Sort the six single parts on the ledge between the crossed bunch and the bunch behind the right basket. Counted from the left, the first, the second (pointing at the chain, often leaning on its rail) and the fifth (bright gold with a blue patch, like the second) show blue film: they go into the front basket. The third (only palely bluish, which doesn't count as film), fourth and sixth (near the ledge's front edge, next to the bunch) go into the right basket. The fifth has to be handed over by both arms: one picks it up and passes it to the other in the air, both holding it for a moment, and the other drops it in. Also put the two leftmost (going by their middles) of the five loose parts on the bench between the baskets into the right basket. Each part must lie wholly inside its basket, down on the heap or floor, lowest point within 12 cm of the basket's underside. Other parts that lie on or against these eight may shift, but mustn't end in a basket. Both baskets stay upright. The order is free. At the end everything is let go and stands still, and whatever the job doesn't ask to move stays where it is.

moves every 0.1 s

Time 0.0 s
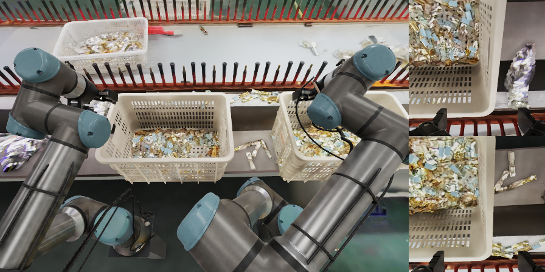C556 R590640383501588547400501502087 L406642383498588548400499498088

L507502506499500500481
L514504511497500500481
L534510527493500500481
L552515541490500500490
L570521555486500499488
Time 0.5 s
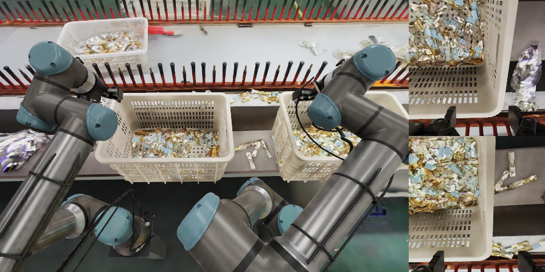C556 R590640383501588547400501502087 L413644388498590543400499499068

L582525565484500499500
L590528571482501499500
L595530573481501499500
L597531574481501499500
L598532574481501499500
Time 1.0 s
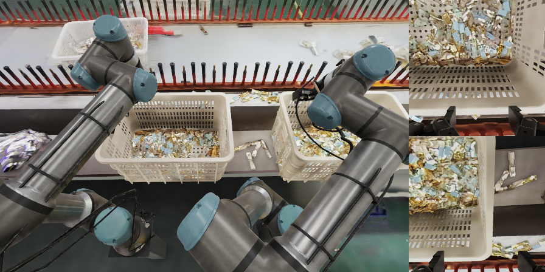C556 R590640383501588547400501502087 L438651410500597526400500499069

L599533574481501500500
L600535573480502500500
L598540564481503500500
L595545555481505501500
L578543538485506501500
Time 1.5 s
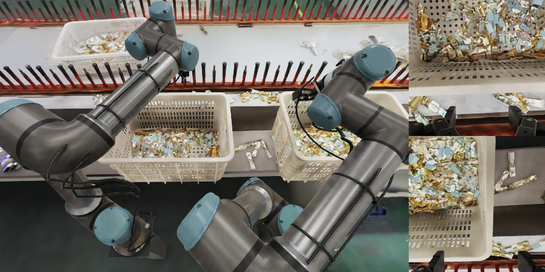C556 R590640383501588547400501502087 L467662431501600506400501502069

L561539524488506501500
L540528513492504501500
L524518506495503500500
L513510503497502500500
L507505501
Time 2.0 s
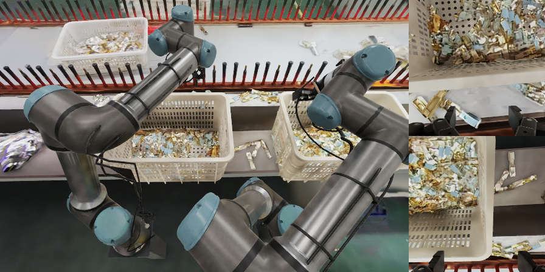C556 R590640383501588547400501502087 L479670436500600498400501506069

L503502501
L502501500
hold
hold
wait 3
L504505501499501500494
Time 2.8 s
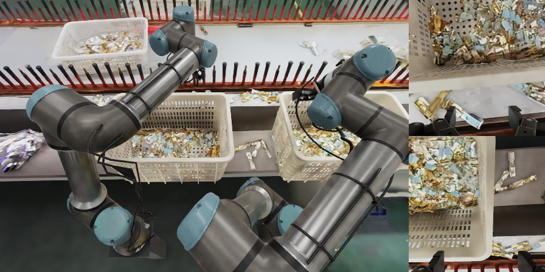C556 R590640383501588547400501502087 L480670436500600497400501507069

L509511501498502501494
L525525502495505501494
L539538501492508502490
L547550499490511502500
L551559497489513502500
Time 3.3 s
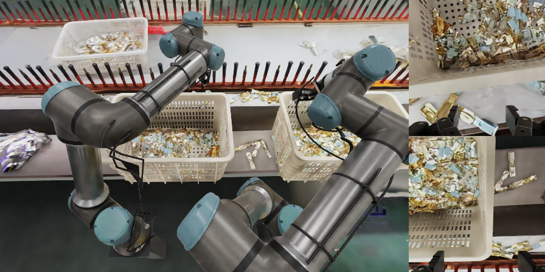C556 R590640383501588547400501502087 L488678436499600491401500513061

L542561496490514502500
L532560495491514502500
L521550496494511501500
L513540497496509501500
L507529498497506501500
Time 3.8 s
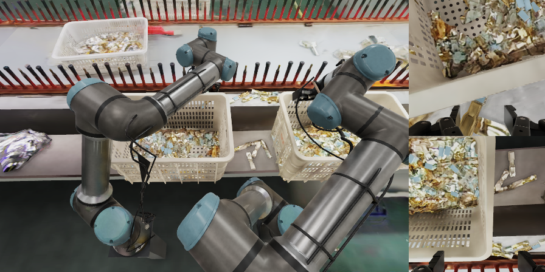C556 R590640383501588547400501502087 L497694435496599484403500525058

L503520499498504501500
L501512499499502500493
L500507500499501500493
L500504500500500500493
L500502500
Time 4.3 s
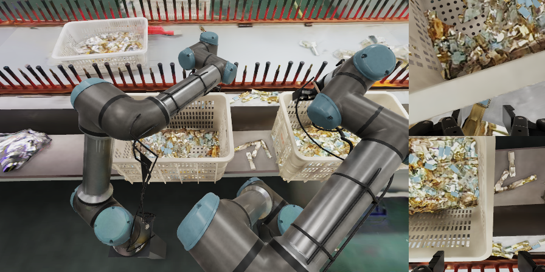C556 R590640383501588547400501502087 L498698435495598483404500528053

hold
hold
hold
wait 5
L500499500500501500488
L500499500500501500488
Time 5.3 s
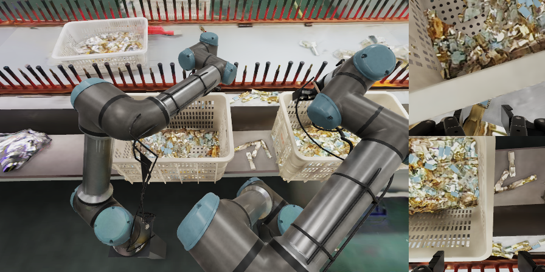C556 R590640383501588547400501502087 L498698435495598483404500528051

L500499500500501500460
L500499500500500500460
L500499500500500500460
L500499500500500500461
L499497501500500500470
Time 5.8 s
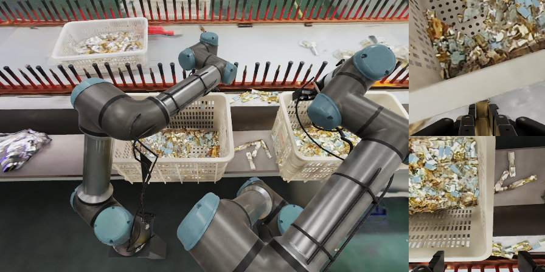C556 R590640383501588547400501502087 L498698435495598483404500528020

L498495503500501500481
L495488507502503500481
L492483510503505500481
L488476512504508500490
L485469513505510500490
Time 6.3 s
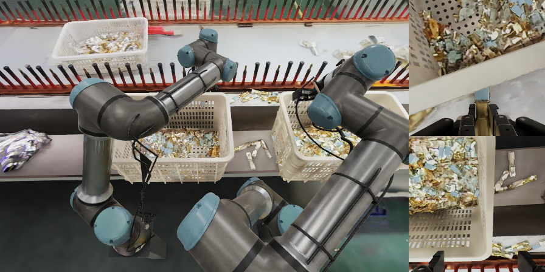C556 R590640383501588547400501502087 L496694437494599485405499532020

L486470511504510500490
L488473508504509500490
L491481505503506500490
L494488503502504500490
L496493502
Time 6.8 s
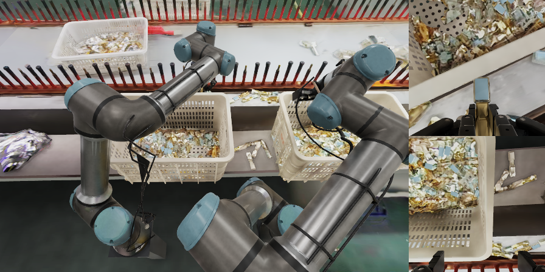C556 R590640383501588547400501502087 L493688439493599489408498540020

L498497501
L499498501
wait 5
L497495501501502500490
L495490501501504500490
L490475501503510500490
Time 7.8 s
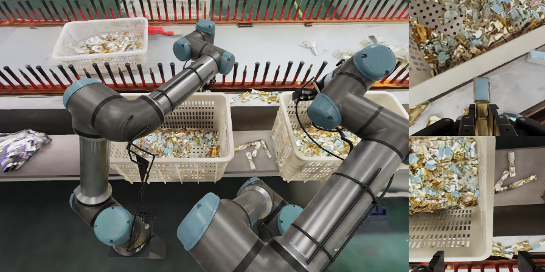C556 R590640383501588547400501502087 L492686440493599490409497542020

L485461501505516501490
L480447502506521502490
L476437502505525502490
L475439496504524502490
L475444491502522502490
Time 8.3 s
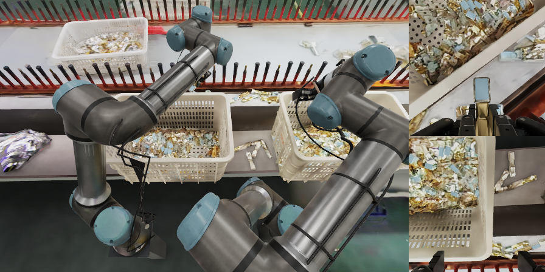C556 R590640383501588547400501502087 L486671440490599497420494559020

L473458471501517502490
L472470454500513501490
L470490432499508500490
L469507416499504500490
L468530412498501500490
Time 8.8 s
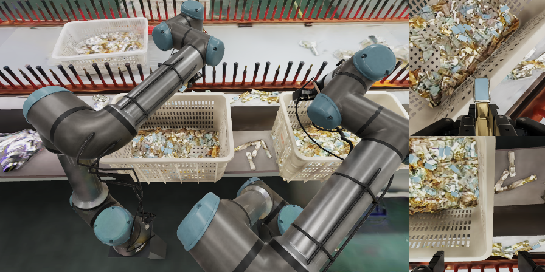C556 R590640383501588547400501502087 L478663425488599498428493569020

L467548412497498500490
L466571424495494501490
L465589435494492501490
L465602445493490502490
L465610452492488502490
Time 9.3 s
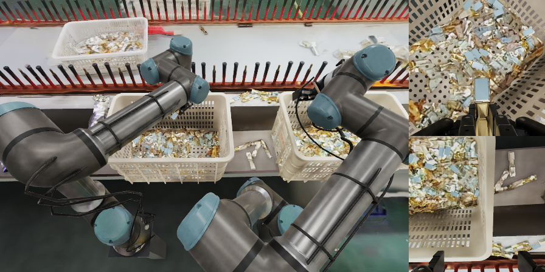C556 R590640383501588547400501502087 L468684403488599493424495565020

L465612457492488503490
L465613460492487503490
L469600466493489503490
L473589470493490503490
L479568477495492503490
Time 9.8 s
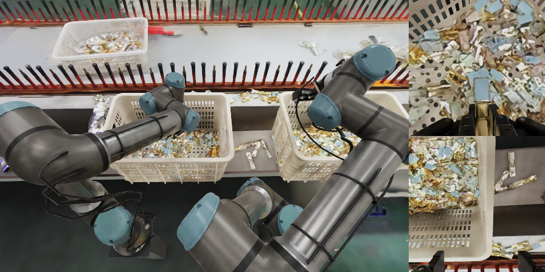C556 R590640383501588547400501502087 L459715392487598484417498556020

L484552482496494502490
L489535488497496502490
L493524491498497501490
L496515495499498501525
L498509496499499500525
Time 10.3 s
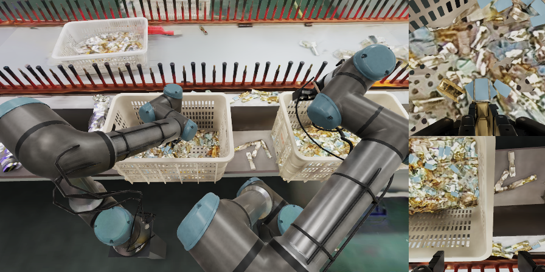C556 R590640383501588547400501502087 L456725388486597481415498552020

L499506498499500500525
L499504498499500500525
L499503499499500500524
L500502499500500500508
L500502499
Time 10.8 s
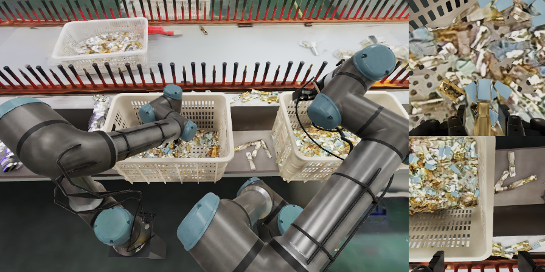C556 R590640383501588547400501502087 L455726388486597480415498552045

hold
hold
hold
hold
hold
L502493503500499500516
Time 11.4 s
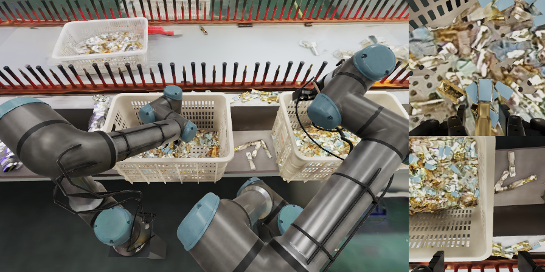C556 R590640383501588547400501502087 L455726388486597481415498552045

L503487505501498500516
L509465514503493500516
L514445522505489500516
L520424531507485500508
L524409537509482500500
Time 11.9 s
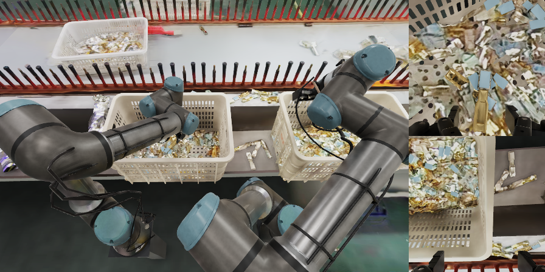C556 R590640383501588547400501502087 L459715393487598483411496545061

L526399541510480500500
L528394543510479499500
L529391544510478499500
L529390545510477498500
L530394550510476498500
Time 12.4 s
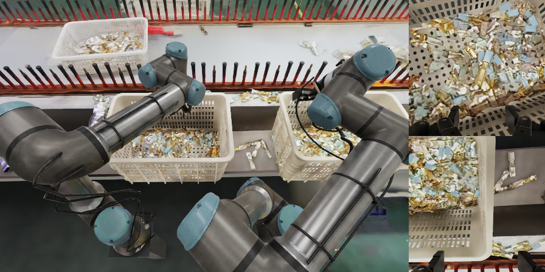C556 R590640383501588547400501502087 L467684406491599491403493523061

L530400555510475498500
L530424565510473500500
L529447575510472501500
L528483579510469501500
L528512580510467502500
